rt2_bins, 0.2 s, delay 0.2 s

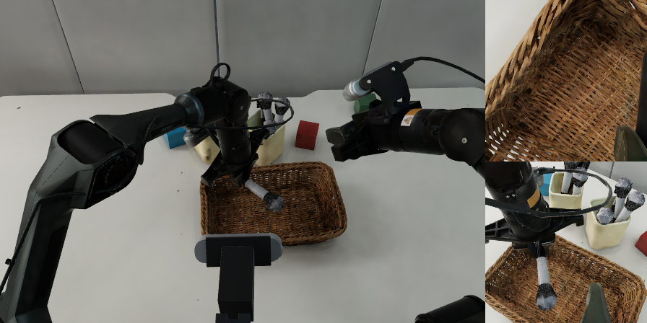R 263 -177 338, 66 45 -60, 56 -83 0, 50. L 346 -10 122, 7 -9 -99, 68 -73 11, 17. Camera -240 -1 834, 66 -2 -75, -3 -100 0

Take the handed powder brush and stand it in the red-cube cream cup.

0 128 128 128 128 128 128 128 129 120 143 109 139 144 255
